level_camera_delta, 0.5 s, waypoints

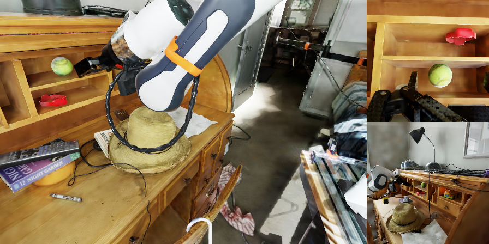R -251 158 563, -73 49 47, -54 1 -84, 84. Camera 439, 3 48 88, 100 -6 0

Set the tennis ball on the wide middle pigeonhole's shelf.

done
